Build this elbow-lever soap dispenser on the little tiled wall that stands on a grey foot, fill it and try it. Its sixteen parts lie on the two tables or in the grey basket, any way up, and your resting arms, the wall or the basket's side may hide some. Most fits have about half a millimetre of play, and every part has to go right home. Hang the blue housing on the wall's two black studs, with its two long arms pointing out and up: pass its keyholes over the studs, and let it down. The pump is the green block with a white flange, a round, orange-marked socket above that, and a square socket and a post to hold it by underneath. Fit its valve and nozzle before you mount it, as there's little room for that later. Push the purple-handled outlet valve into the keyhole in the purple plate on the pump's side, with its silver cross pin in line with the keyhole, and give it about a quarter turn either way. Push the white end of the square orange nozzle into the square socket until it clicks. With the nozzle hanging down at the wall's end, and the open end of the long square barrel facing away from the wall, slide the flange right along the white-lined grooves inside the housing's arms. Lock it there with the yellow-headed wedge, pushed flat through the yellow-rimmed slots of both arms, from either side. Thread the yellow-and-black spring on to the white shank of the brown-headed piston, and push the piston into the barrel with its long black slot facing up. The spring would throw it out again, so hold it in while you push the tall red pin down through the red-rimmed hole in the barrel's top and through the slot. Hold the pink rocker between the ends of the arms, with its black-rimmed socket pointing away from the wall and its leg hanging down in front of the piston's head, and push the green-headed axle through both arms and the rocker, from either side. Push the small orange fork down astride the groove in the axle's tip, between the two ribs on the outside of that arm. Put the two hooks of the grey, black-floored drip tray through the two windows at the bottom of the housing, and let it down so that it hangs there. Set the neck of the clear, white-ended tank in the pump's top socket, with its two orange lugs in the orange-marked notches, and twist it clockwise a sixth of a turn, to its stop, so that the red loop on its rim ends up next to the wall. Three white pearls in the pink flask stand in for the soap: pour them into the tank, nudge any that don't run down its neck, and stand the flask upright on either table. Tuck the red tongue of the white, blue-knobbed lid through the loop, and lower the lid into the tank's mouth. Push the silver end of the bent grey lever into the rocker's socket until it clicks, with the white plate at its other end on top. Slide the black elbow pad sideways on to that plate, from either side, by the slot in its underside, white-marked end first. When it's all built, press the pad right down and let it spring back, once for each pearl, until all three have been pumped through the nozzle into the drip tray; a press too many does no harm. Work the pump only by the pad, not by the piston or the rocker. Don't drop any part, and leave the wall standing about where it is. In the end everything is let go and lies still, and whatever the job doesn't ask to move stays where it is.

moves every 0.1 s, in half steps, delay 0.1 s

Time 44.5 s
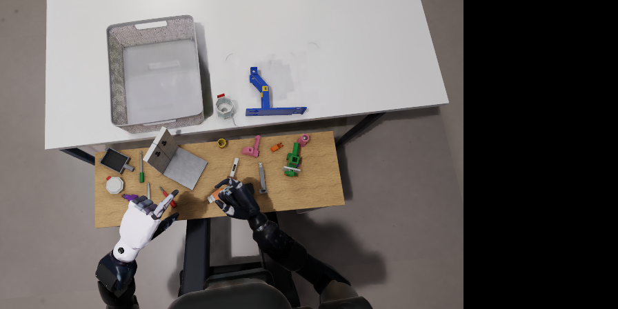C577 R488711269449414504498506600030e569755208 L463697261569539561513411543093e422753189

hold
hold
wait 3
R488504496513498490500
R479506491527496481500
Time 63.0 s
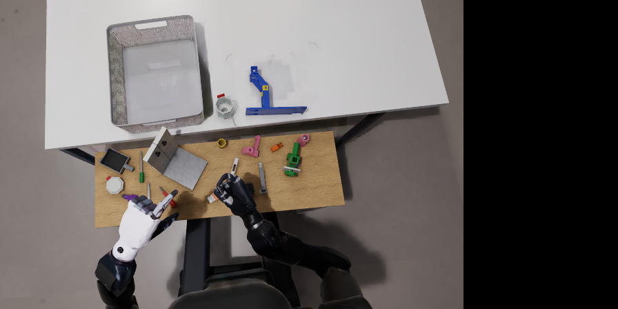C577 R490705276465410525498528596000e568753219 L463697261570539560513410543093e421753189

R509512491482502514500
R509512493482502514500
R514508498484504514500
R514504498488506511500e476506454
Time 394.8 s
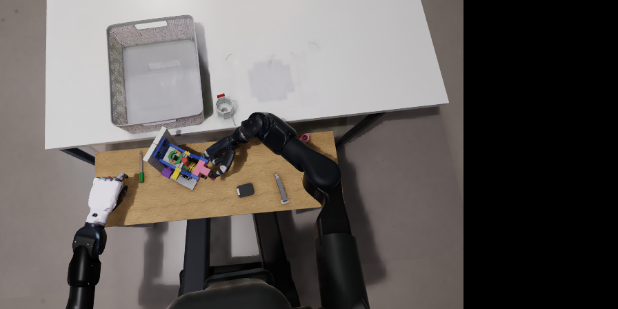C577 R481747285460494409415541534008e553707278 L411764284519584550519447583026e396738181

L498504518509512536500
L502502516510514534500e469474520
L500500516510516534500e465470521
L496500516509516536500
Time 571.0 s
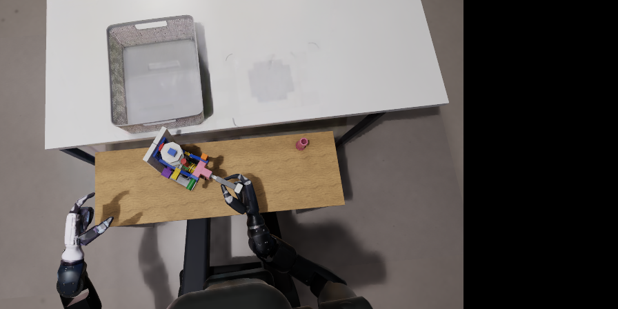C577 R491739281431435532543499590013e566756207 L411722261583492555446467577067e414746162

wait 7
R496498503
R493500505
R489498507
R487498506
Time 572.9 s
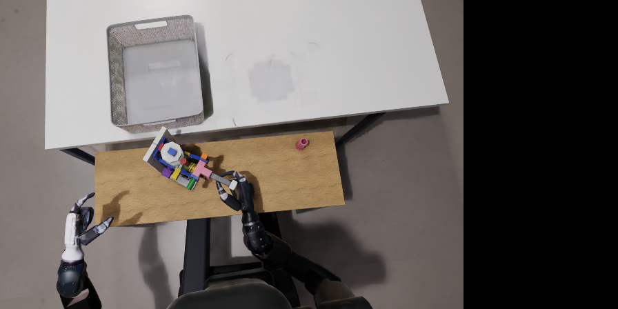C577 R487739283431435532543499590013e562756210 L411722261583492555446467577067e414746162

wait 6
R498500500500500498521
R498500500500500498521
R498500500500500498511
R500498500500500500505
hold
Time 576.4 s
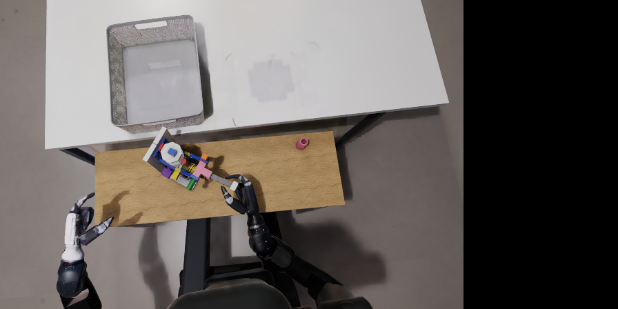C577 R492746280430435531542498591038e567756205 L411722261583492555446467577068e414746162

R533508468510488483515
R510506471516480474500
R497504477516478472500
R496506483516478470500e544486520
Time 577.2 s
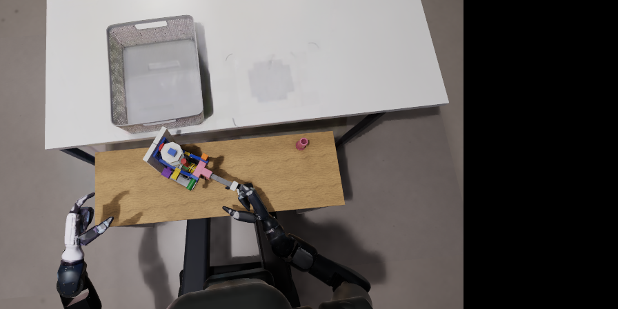C577 R493751269408462500511474596051e583751208 L411722261583492555446467577068e414746162

R509528493509482465500
R510530497509482465500
R513530506507484463500
R515530510507486463500
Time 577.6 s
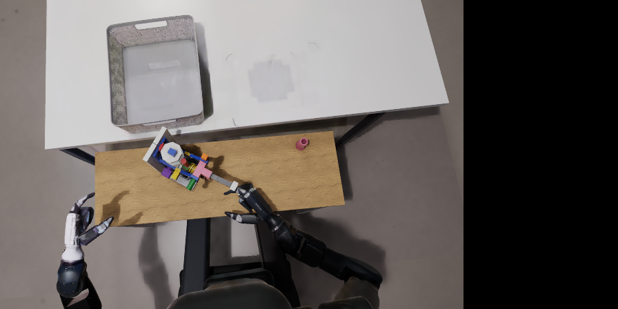C577 R493757266402482488494471596051e589747213 L411722261583492555446467577068e414746162

R518526517507488463500
R522528519503488462500
R527524528503490460500
R530522532503492460500
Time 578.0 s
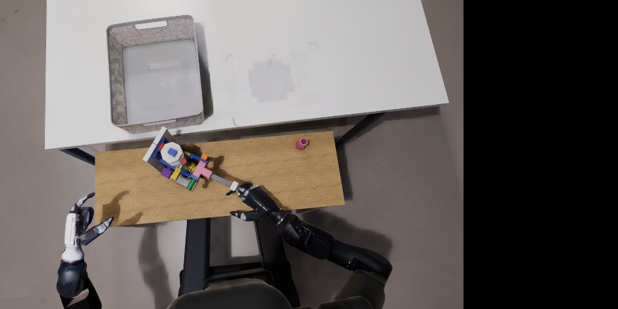C577 R497766268403512478476476594051e595743222 L411722261583492555446467577068e414746162

R535516541503496462500
R538514546501498462500e505488523
R546508549497502463500e443554432
R540510532490506468500
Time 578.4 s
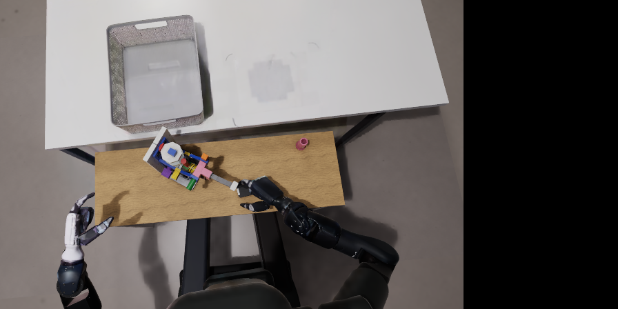C577 R508766282411542480469478593051e594742225 L411722261583492555446467577068e414746162

R500532472478504487500
R486522470480502495500
R511504510491508491500
R511502510491508491500e448524485
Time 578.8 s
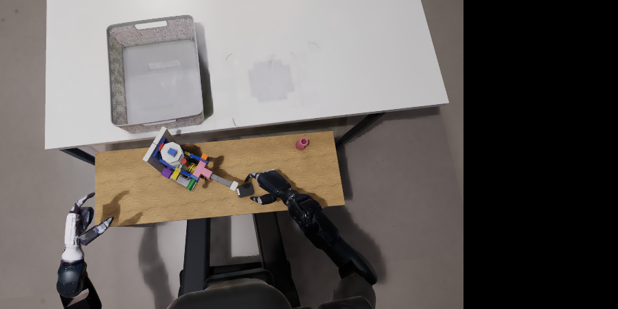C577 R513771281416550479472493596051e584750216 L411722261583492555446467577068e414746162

R502502500491504493500e453520490
R490498497
R482504496
R490510499e464512485
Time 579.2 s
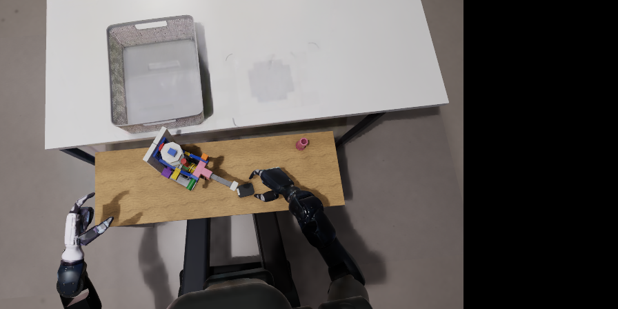C577 R513772281418552478473498596051e577752214 L411722261583492555446467577068e414746162

R494514501498502500500e456516480
R483516492
R479514491496500501500
R492510499e462510485
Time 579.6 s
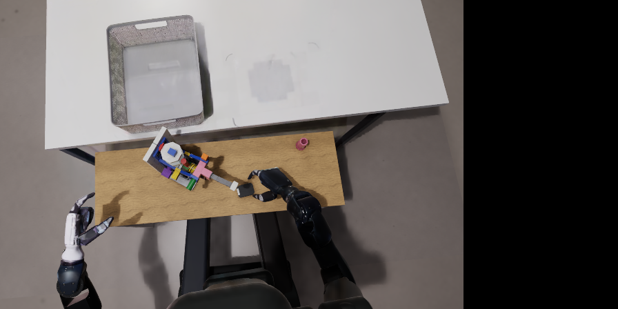C577 R513775281418553478473499596051e572754212 L411722261583492555446467577068e414746162

R496504501e467508488
R485500494
R487500494
hold
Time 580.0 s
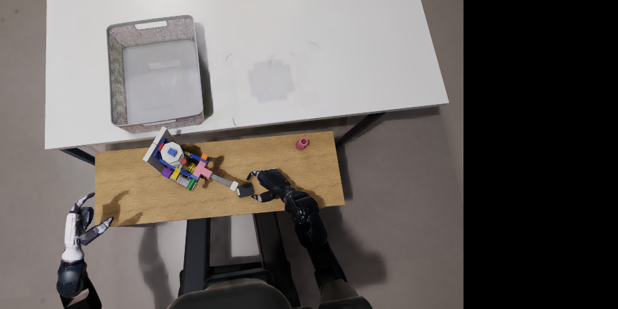C577 R512775281418553478474499596051e568755211 L411722261583492555446467577068e414746162

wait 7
R494510497
R488520496
R489522494e460508481
R489518494e454508480
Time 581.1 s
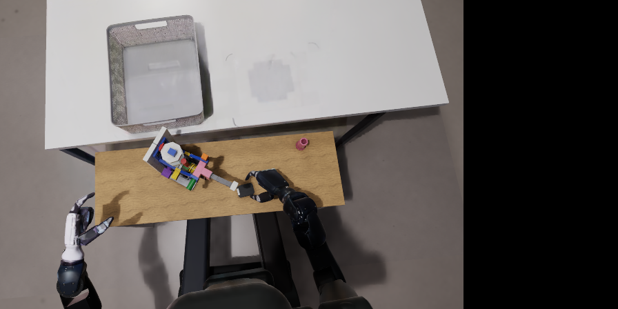C577 R512778282419554479474498597051e566755209 L411722261583492555446467577068e414746162

R479512489
R479512489
R488512496
R492514499e471502490
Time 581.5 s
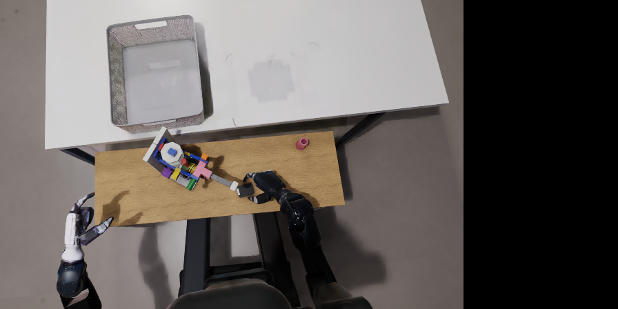C577 R509781280418553479474499597051e561756207 L411722261583492555446467577068e414746162

R492512499e467502490
R487508494
R487502492
R496500497
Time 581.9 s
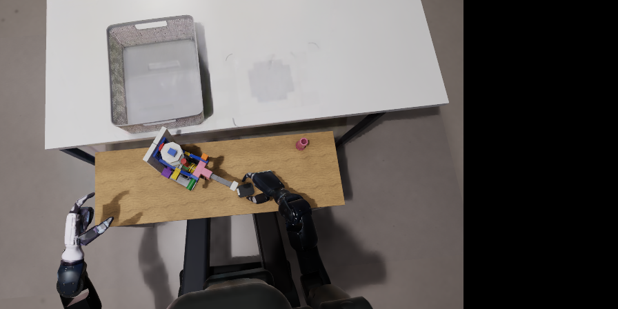C577 R508782280418553479474499597051e557757206 L411722261583492555446467577068e414746162

hold
hold
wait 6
R500500500498500500460
R500500500498500500460
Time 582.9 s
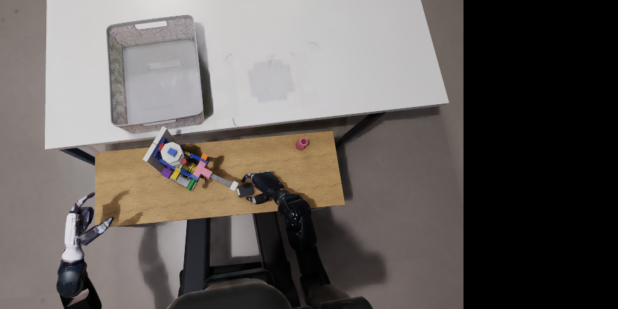C577 R508782280418553478474500597039e557757206 L411722261583492555446467577068e414746162

R500500502500500500467
R500500500500500500467
R500500500500500500467
R500476502
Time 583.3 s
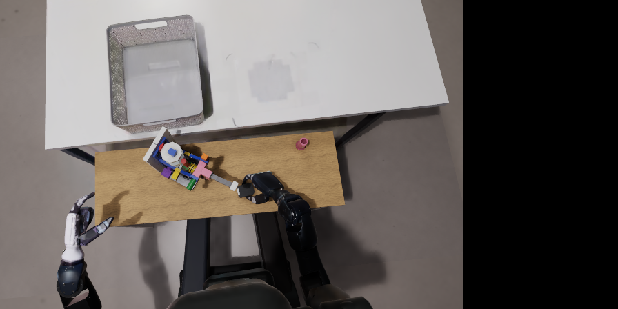C577 R508782280418553478474500597039e557757206 L411722261583492555446467577068e414746162

R500454502
R488444511508486501490
R478446517514472502490
R479458519514466500490
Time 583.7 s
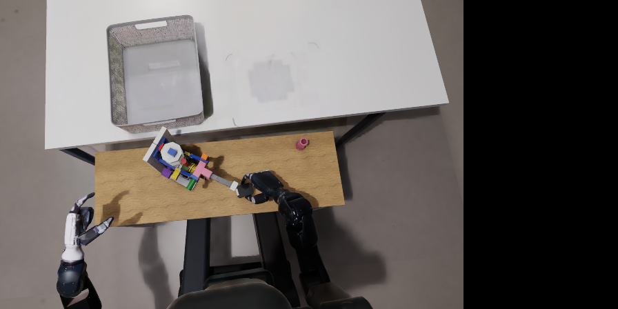C577 R505775279420552472466498594039e558756210 L411722261583492555446467577068e414746162

R485468520516464500490
R493474519514464500490
R499476520512466498490
R505474521510466497490e560470577
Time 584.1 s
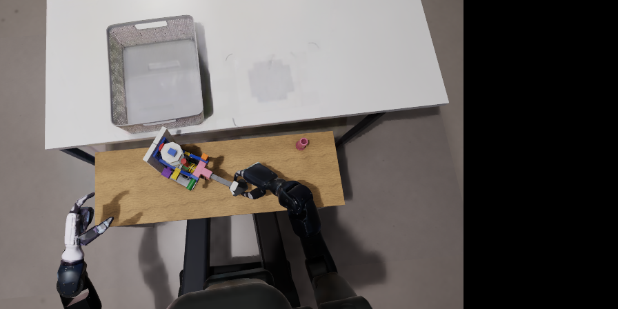C577 R502769281428554457444490582039e564753221 L411722261583492555446467577068e414746162

R507472521510464497490e567462584
R525466536513466496490
R527458538510468497490
R518444533506466497490e549438597
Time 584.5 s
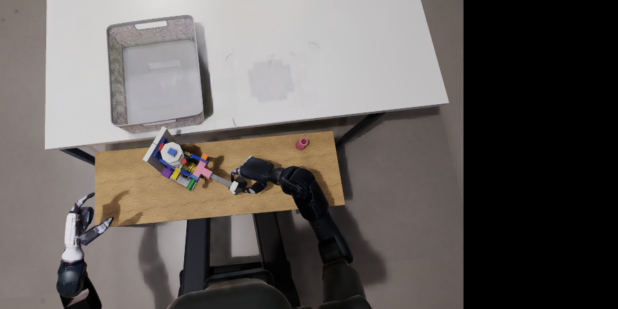C577 R502764282440555442425487564039e573746236 L411722261583492555446467577068e414746162

R514434532502464498490e548424605
R527408556503470494490
R526392564501474492490
R518386563501484492490
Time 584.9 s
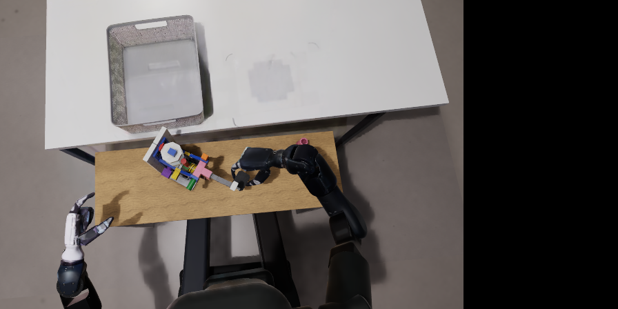C577 R505750286457552426411491545039e578734253 L411722261583492555446467577068e414746162

R516388561501492492490e522390592
R512408542501500494490e533402567
R518420543507510493490
R509452519506506497490
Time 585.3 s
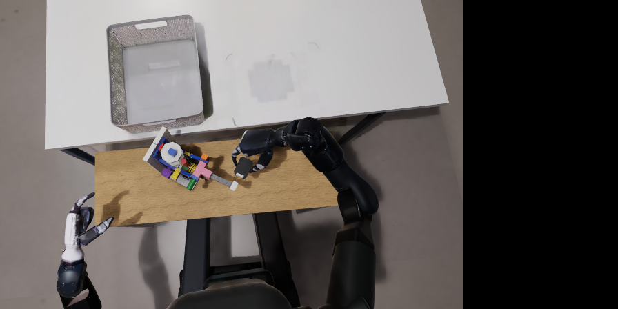C577 R506734293460552424410496544039e580720265 L411722261583492555446467577068e414746162

R499480496
R494494487e525472505
R494498485e531468506
R504488499
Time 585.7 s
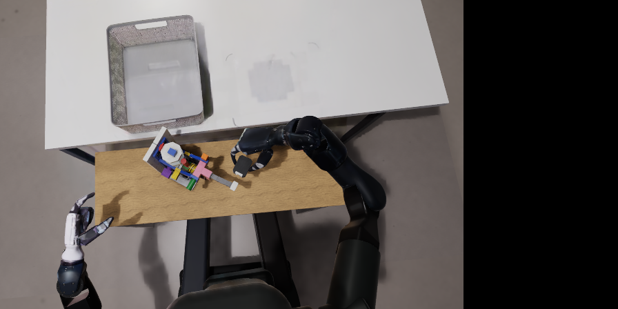C577 R504734290462552423409497542039e583715267 L411722261583492555446467577068e414746162

R505484505
R502494498
Re510486503
Re510486503
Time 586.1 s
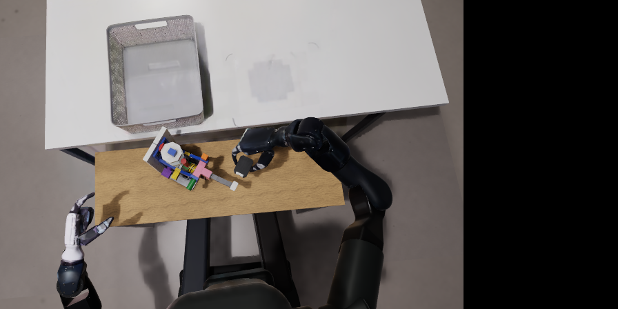C577 R505732290461553425410496543039e585713267 L411722261583492555446467577068e414746162

R503492506
R501490506
hold
hold
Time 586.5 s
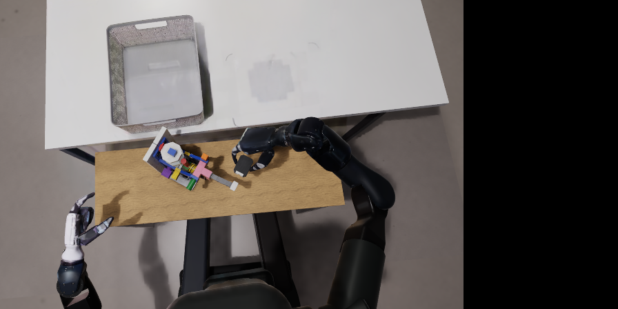C577 R505731290461553425410496544039e586712268 L411722261583492555446467577068e414746162

hold
hold
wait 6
R497500494
R496500487
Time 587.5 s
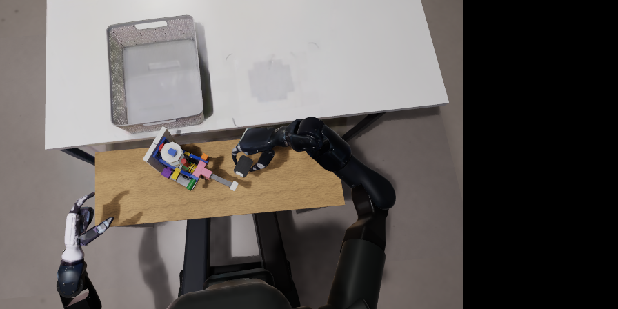C577 R505731290461553425410495544039e586712268 L411722261583492555446467577068e414746162

R496500483
R497502490e512490500
R497504490e512488500
R499498492
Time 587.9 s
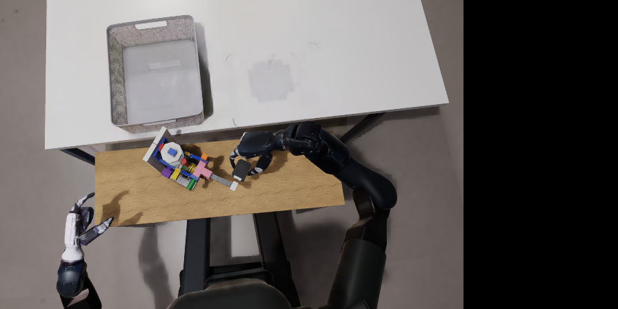C577 R504732287461553424410497543039e587711268 L411722261583492555446467577068e414746162

R497494494
R499500496
hold
hold
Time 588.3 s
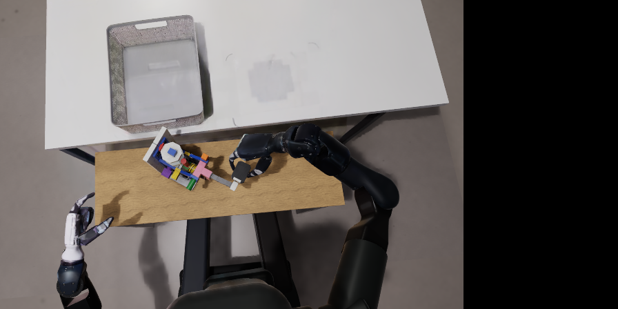C577 R503731286461553425410496543039e588711268 L411722261583492555446467577068e414746162

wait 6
R499500496
R499500494500502500490
R499500494
R501502496
R498502498
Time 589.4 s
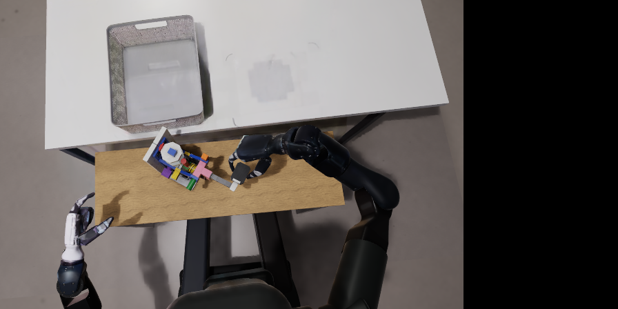C577 R503731285461553425410496544039e588711267 L411722261583492555446467577068e414746162

R499504496
R499506496
R498506498
R500502500
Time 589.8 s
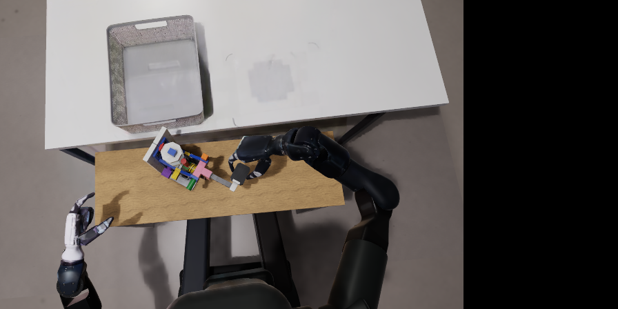C577 R503731285460553425410496544039e588711267 L411722261583492555446467577068e414746162

R502498500
R499498496e506490503
R495500491e504492503
R497498494
R495498493
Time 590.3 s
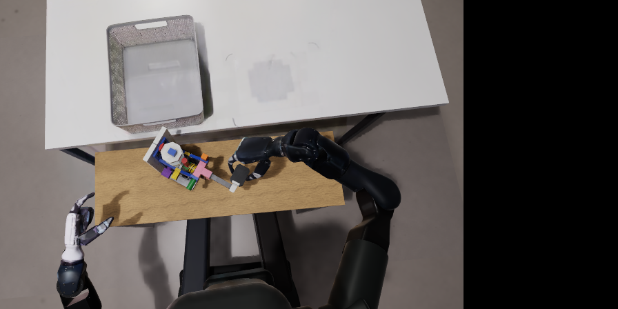C577 R502732284460553425411496545039e589711267 L411722261583492555446467577068e414746162

R497500496
R497500496
hold
hold
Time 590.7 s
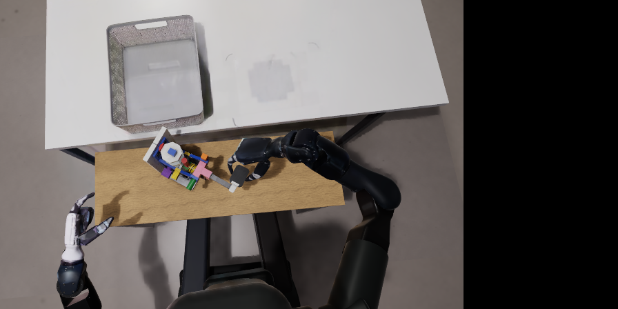C577 R502731283460553425411496545039e589710267 L411722261583492555446467577068e414746162

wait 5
R503500504
R507500511
R508500513
R508500515
R508498515502500500490
R507498509
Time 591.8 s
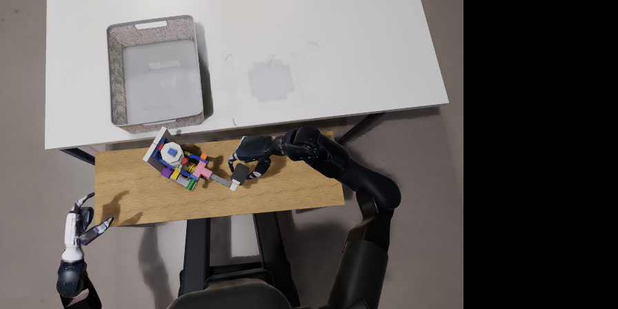C577 R503732285460553425410495544039e588710267 L411722261583492555446467577068e414746162

R503498504
R504498503
R504498503
R502498502
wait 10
R501500496500502502490
R499502494
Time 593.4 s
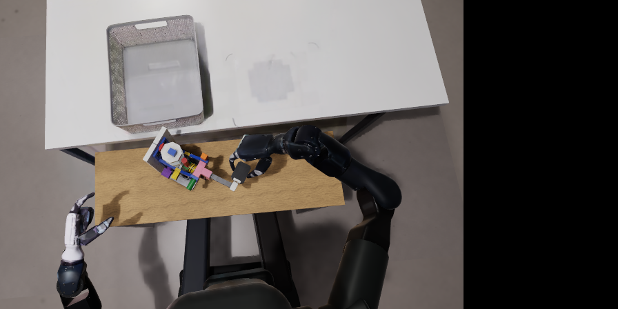C577 R503731286460554426410495544039e589710267 L411722261583492555446467577068e414746162

R499504494
R497504494
R497500496
R499498496
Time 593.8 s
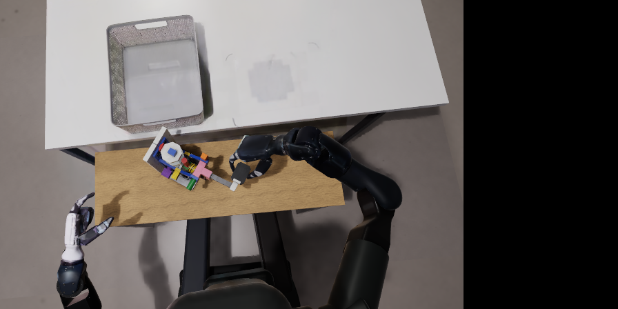C577 R503731285460554426411494544039e589710267 L411722261583492555446467577068e414746162

R499496496
R498496498
R498502500
R498506498
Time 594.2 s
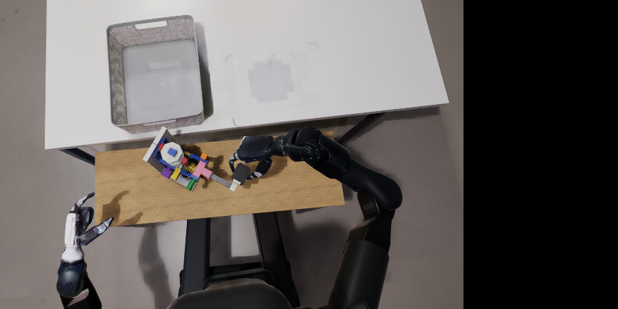C577 R503731285460554426411495545039e589710267 L411722261583492555446467577068e414746162

R495506495
R493502493
R493502491
R491502489
R493504491
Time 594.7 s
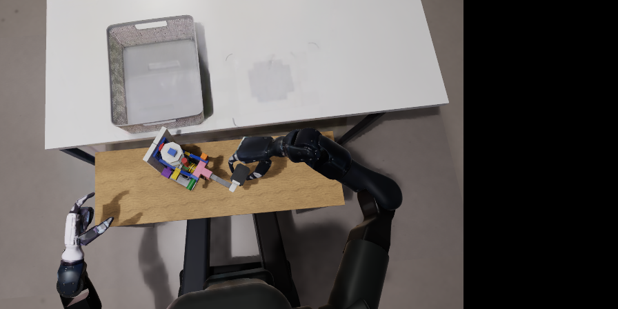C577 R502731284459554426411494545039e589710267 L411722261583492555446467577068e414746162

R495504495
R496504497
R496502497
R498502498
R498504498
R498502498
hold
